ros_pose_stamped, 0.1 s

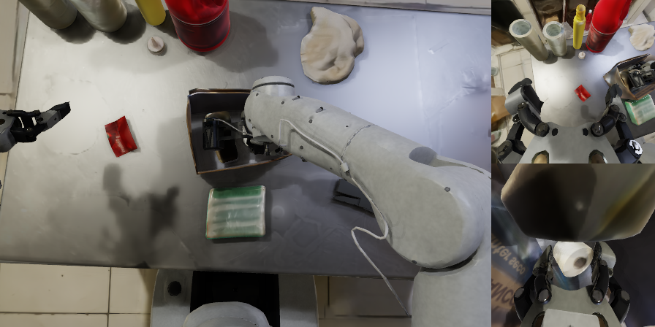R 445 -32 18, -1 12 -99, 100 7 0, 73. L 458 340 288, 77 -25 -58, -28 -96 3, 120. Camera 299 2 861, 9 -2 -100, 2 -100 2
right_pose: {position: {x: 0.4454, y: -0.0316, z: 0.0182}, orientation: {x: -0.680, y: -0.731, z: -0.041, w: 0.043}}
right_gripper: {position: 0.0726}
left_pose: {position: {x: 0.4582, y: 0.3396, z: 0.2877}, orientation: {x: 0.881, y: -0.120, z: 0.450, w: 0.080}}
left_gripper: {position: 0.1202}

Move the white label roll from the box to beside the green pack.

right_pose: {position: {x: 0.4444, y: -0.0317, z: 0.0303}, orientation: {x: -0.681, y: -0.730, z: -0.041, w: 0.043}}
right_gripper: {position: 0.0311}
